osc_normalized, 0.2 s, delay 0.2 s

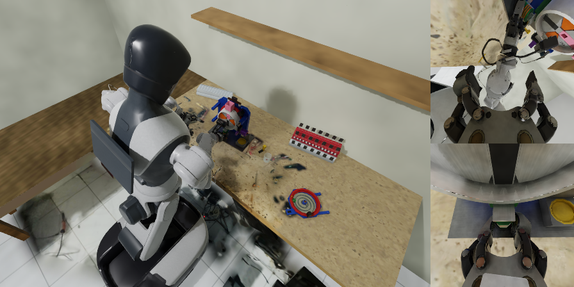R 526 35 35, 86 7 -50, 9 -100 0, 38. L 368 135 150, 30 -77 -57, 72 -21 66, 99. Camera -269 -590 1164, 47 43 -77, 67 -74 0

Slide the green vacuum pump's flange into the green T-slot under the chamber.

[0.027, 0.003, -0.001, 0.000, 0.000, 0.000, 1.00, 0.000, 0.000, 0.000, 0.000, 0.000, 0.000, -0.65]
